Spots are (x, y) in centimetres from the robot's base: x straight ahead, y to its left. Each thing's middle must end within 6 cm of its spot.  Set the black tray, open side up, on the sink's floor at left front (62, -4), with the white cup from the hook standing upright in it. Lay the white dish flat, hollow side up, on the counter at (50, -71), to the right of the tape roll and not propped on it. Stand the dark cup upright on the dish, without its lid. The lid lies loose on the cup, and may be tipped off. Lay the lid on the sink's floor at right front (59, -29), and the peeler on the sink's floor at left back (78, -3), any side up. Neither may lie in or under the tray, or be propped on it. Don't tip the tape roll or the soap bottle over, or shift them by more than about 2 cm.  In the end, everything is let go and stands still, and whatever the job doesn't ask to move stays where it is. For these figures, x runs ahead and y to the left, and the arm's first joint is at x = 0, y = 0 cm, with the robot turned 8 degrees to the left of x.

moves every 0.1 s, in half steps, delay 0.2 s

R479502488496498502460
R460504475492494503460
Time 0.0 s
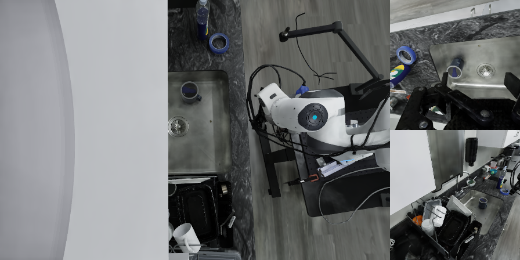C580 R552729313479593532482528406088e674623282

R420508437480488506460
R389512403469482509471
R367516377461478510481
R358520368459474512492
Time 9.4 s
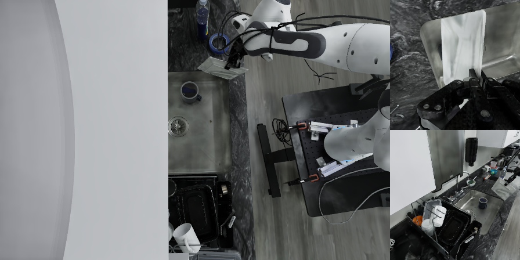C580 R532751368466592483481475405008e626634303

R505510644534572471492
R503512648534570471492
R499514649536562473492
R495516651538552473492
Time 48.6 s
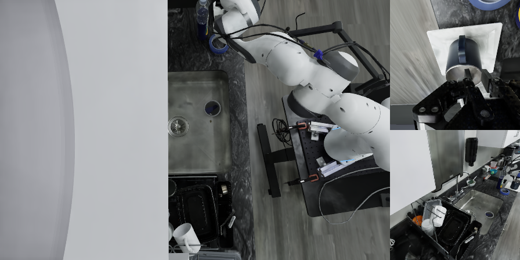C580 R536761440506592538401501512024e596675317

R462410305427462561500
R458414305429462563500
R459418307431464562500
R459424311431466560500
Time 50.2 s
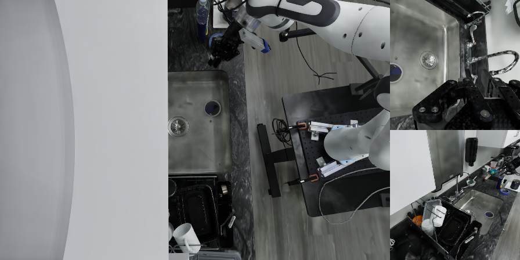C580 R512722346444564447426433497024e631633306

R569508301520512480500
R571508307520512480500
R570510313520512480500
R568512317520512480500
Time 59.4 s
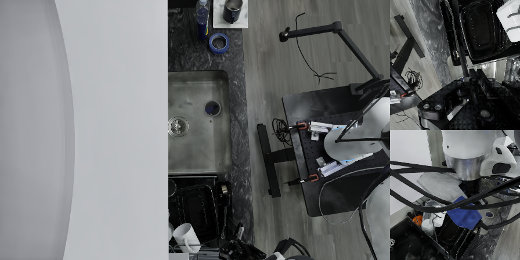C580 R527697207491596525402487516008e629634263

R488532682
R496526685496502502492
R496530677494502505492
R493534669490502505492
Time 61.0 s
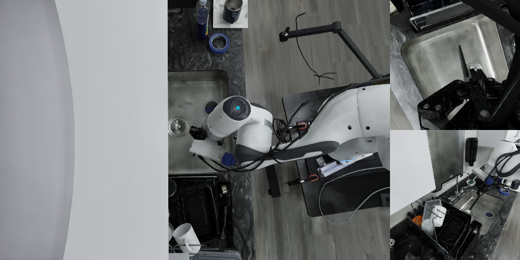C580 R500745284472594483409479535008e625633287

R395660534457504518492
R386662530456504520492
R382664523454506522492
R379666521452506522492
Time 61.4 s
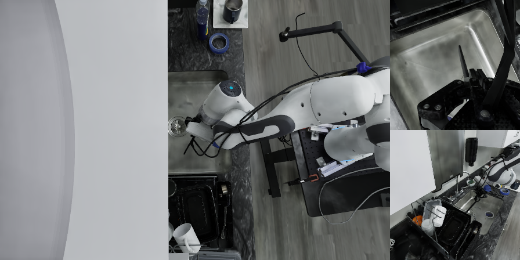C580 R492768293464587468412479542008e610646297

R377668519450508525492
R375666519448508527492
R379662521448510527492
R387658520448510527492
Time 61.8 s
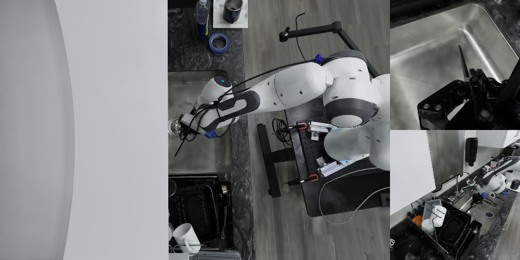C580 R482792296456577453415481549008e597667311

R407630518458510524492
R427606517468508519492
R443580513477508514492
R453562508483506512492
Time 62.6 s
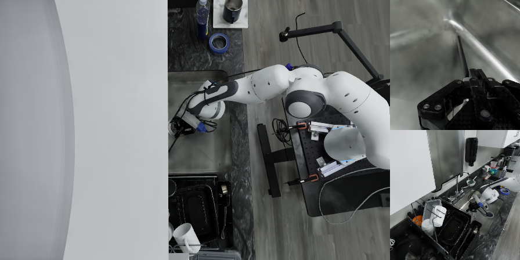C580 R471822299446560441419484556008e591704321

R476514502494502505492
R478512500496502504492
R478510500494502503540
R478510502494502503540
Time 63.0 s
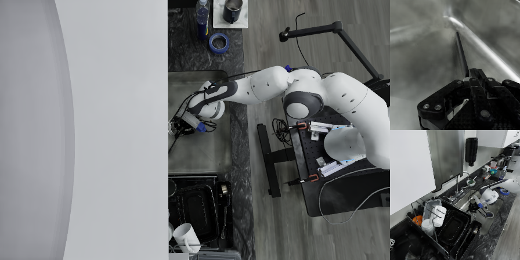C580 R471823300446559440419483556008e591707321

R478508504496502502540
R485502509496502502540
R489496513498500502540
R493490513498500500540
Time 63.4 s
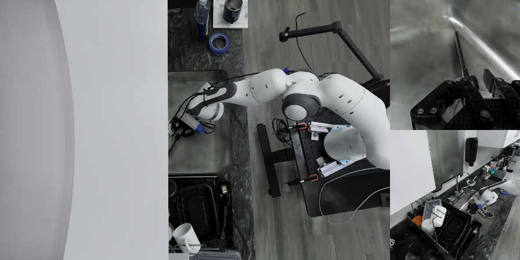C580 R469826298445558440420483557040e591710320

R497488510498500500530
R503490506498500498520
R506494501500500498511
R508498499
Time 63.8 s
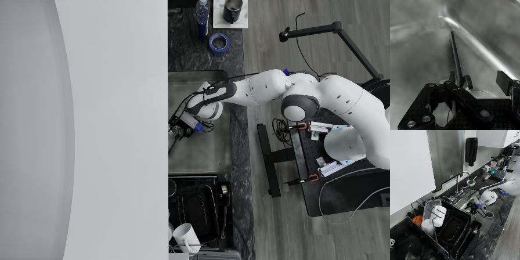C580 R467825300444557440420483558079e591712320

R508498497
R508498495
R508498497
R508498497
R506498499
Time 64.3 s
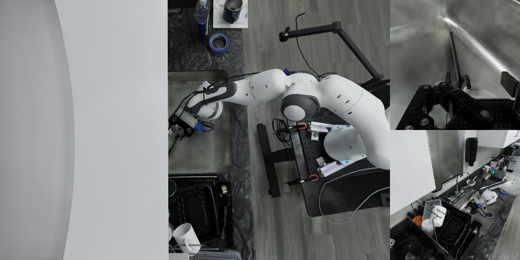C580 R468825300444557440420483558080e591712320

R506496499
R504496502
R502496502
hold
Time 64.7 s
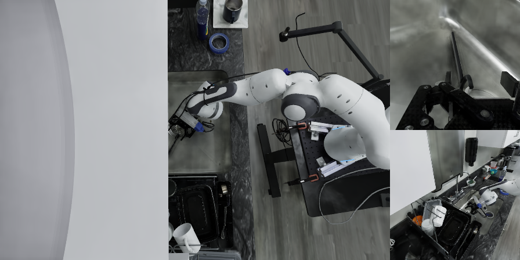C580 R468825299445557439420484557080e591711320

hold
hold
R498504502
R498504500
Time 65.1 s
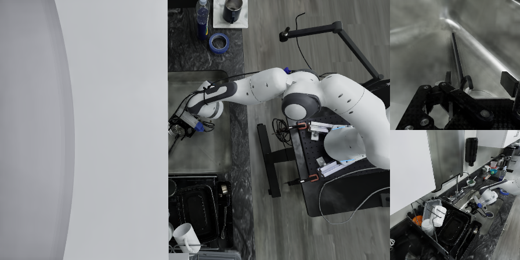C580 R469824300445557439420484557080e591710321

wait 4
R505478508
R514452517
R529436530500498500500
R544424540502496498500
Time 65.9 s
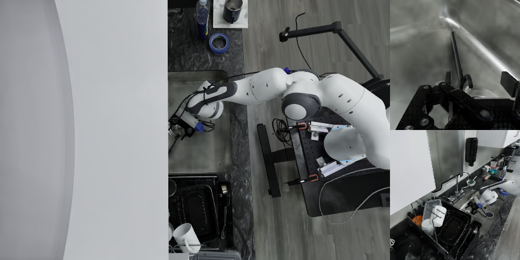C580 R469823300445558440420483557080e591708322

R568440544511486491460
R588460540521476484460
R611484532534462471460
R623496525541452462460
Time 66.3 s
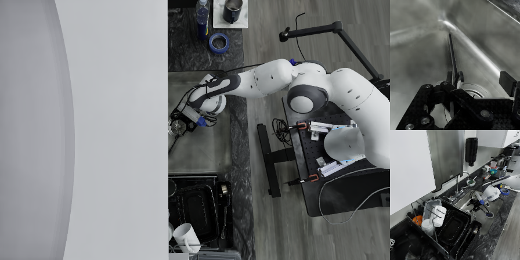C580 R474816307448562441418482554066e593698324

R627498523548448456460
R624494521552446455460
R624492519554446455466
R624492521552446455476
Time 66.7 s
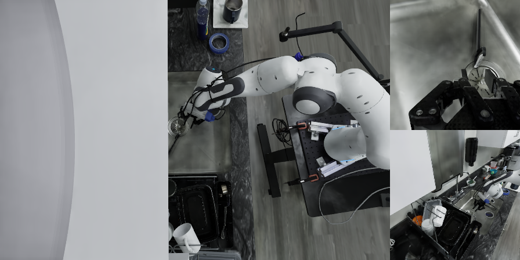C580 R490817313475582449405488529024e592687320

R624506521552446455486
R622518521550448455500
R618542518548448458500
R612560514548450458500
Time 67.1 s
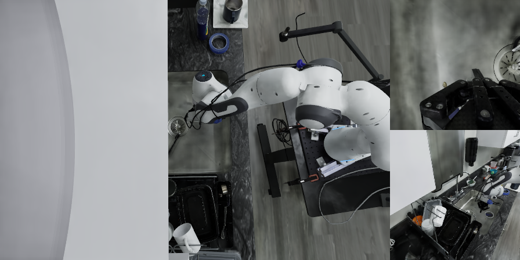C580 R507819317505596471400505501000e590679308

R593566512541458464500
R573570512534466471500
R543568510520478480500
R521564512511486489500
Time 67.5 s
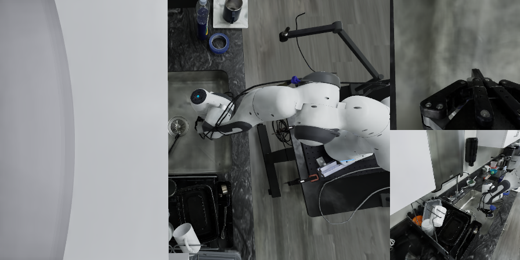C580 R523827319526597496405525483000e587680298

R501556516503492494500
R486550521
R472536527
R467526531
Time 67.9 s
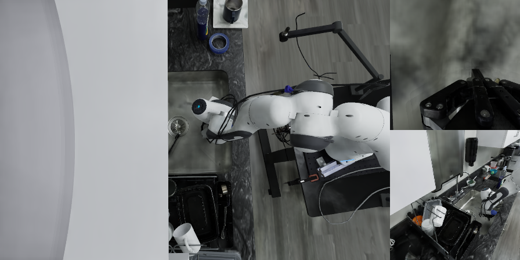C580 R528835321531595502407531480000e585685295

R467518535
R471514537
R475512536498494498500
R477510536496492496500
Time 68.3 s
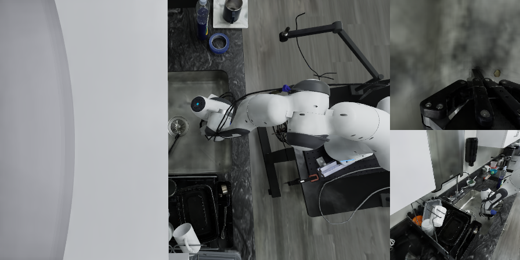C580 R525836327530596503406530482000e585688297

R477510534496492496500
R477510534496492496500
R479510534496492496500
R479512534496492496500
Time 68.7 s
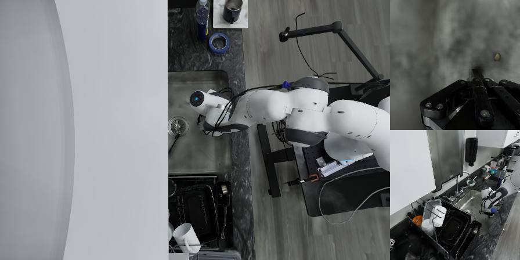C580 R524836333529596503406529483000e585690300

R484512527496492496500
R486512523496490496500
R489512513495490494500
R488512505495490494500
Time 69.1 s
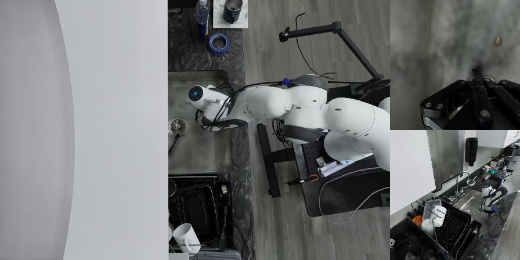C580 R523836338529596503406529483000e585692302

R490510499495492494500
R490510495496492496500
R490510495496492496500
R490510495496492496500
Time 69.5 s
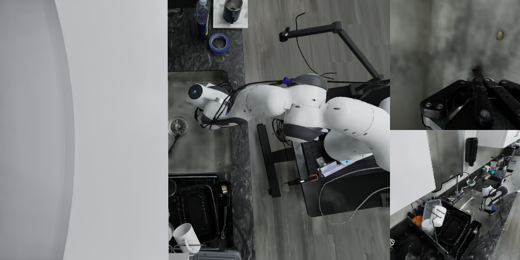C580 R523837339529596503406529483000e585693303

R488508497496492498500
R486504497498494500500
R488500499
R492498499
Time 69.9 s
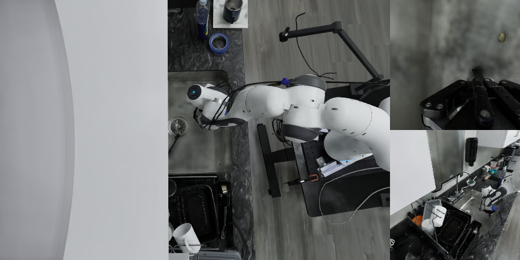C580 R523838339531595503407531479000e585695303

R496498498
hold
hold
hold
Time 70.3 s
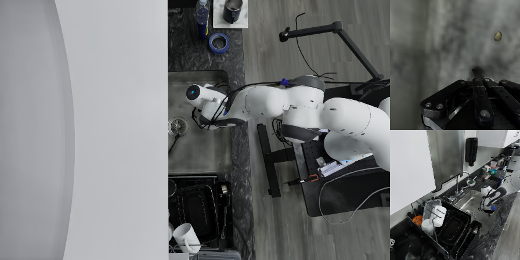C580 R521838339531595503407531478000e585696303

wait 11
R503466488
R502434480
R499390462498496500535
R495354446496490502535
R490328431492476505531
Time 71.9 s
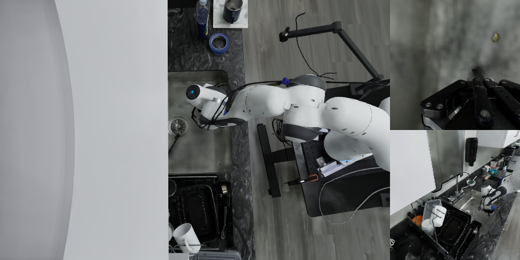C580 R520833338530595502407529477003e586690302

R487312419489462509521
R488314415487452511512
R490320415485448513500
R493330416485446513500
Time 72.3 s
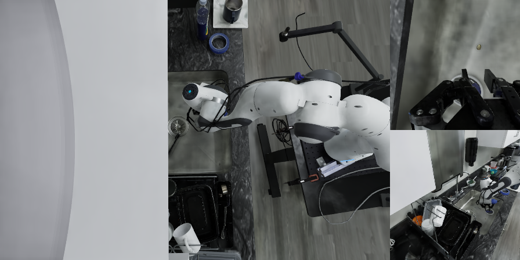C580 R514809328524597502410523463035e590673299

R493340420485446513500
R491352417485446513500
R486362415485446513500
R482374407483442514500
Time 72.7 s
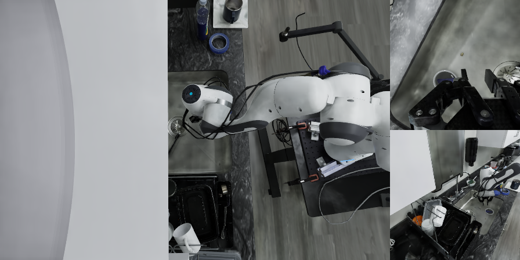C580 R509784315516599500422513438035e599657296

R477384400483440516500
R472398390482438518500
R469406380482438518500
R466416368480436518500
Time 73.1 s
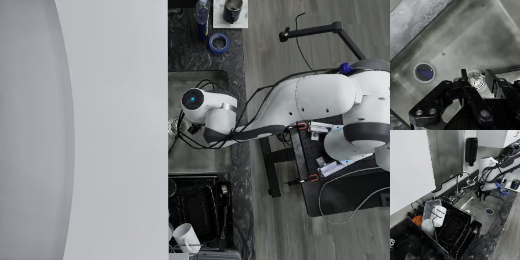C580 R503765300508600496444501417035e606648294

R463420359478436518500
R461428351476436518500
R456434347474436518500
R462456345475442516500
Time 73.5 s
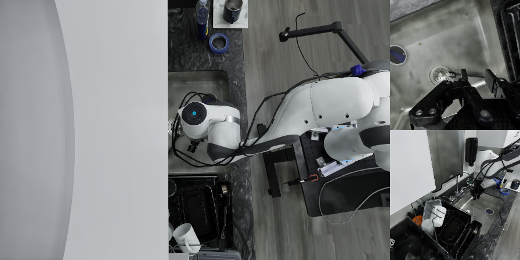C580 R499753279501600490475491404035e610644291

R468478340475446514500
R478500341479458512500
R480518341481466510500
R481524373485478507500
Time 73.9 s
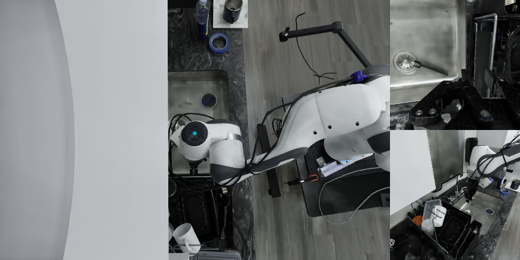C580 R497746256498598482505482402035e610643288

R483522401487486507500e475522470
R479516444488494505500e482518480
R475510472490500505500
R475506490492502503500
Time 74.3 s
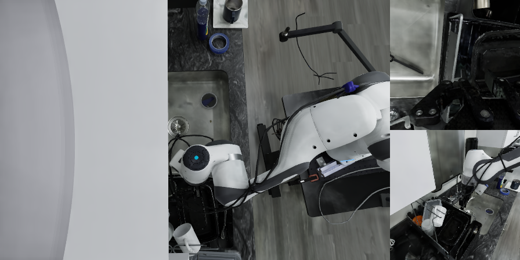C580 R498749239498598478517478404035e608644285

R474506496492502503500
R475506494492502503500
R475504490492504503500
R477506490494504503500
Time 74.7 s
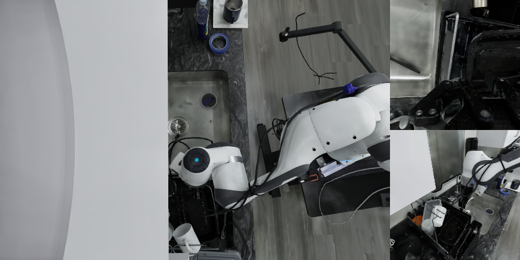C580 R498749239498597477517478404035e608645284

R483506491
R489504493
R496502496
hold
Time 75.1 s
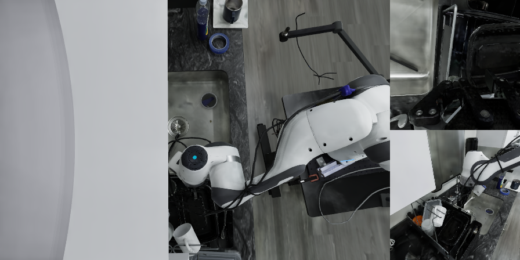C580 R495750238497597475516475404035e607646284

R502498502
R502498504
R504498504
R504498504
R504498502
R504498502
R504498502
R504498502
R504498502
R504498502
R504498502
R504498502
R504498502
R504498502
R504500502
R504500502
R504502502
R504502502
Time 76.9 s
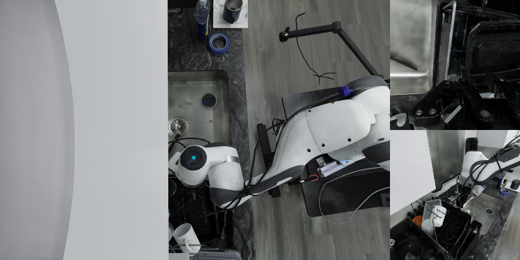C580 R495749238497597475516475404035e606646283

R506514501
R508528499500498500500
R508546495
R503560490500496502500
R497566486
R490568483
